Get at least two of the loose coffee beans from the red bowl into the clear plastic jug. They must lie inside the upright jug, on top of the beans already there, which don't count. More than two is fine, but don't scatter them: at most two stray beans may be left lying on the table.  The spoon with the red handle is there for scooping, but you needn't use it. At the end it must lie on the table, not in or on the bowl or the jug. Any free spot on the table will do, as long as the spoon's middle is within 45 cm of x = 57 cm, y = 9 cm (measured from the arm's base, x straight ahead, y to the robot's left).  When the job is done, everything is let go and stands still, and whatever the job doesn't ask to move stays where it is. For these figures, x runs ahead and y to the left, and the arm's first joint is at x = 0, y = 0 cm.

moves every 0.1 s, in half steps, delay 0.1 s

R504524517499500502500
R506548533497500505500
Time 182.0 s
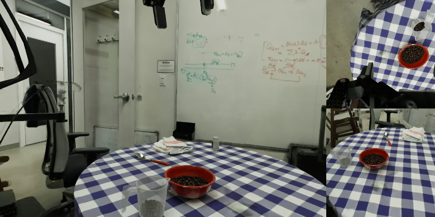C505 R509473335515598514425503566088e393417268

R507550537
R510564549497500503500
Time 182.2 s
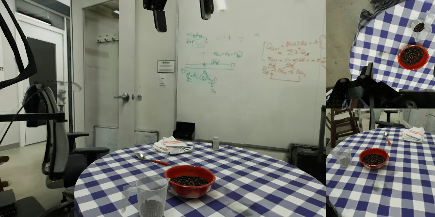C505 R509475336514598513424503565088e395416268

R512570557497500503500
R512580563497502503500
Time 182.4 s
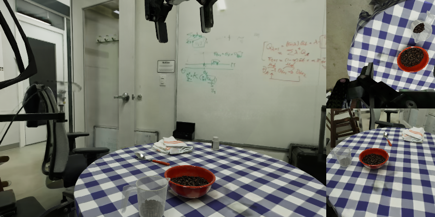C505 R510479339513598512424503565088e397414270

R509562551
R509564553499502504500
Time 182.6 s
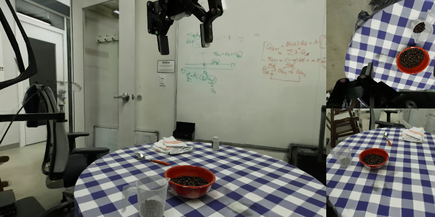C505 R511485342513599510424503564088e400412272

R510566557499502504500
R512576563499502504500
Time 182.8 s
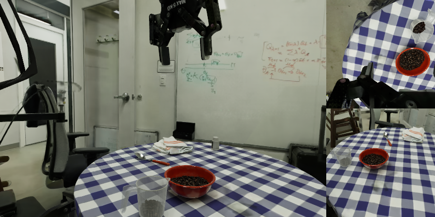C505 R511488345512599509424503564088e402410273

R507562552
R507566554499502504500
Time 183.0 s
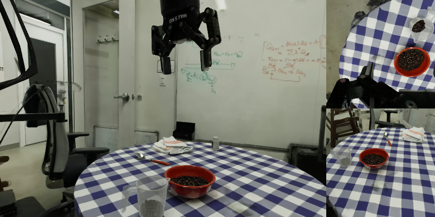C505 R512494349511599509423503564088e407408277

R508568556499502504500
R510576564499502504500
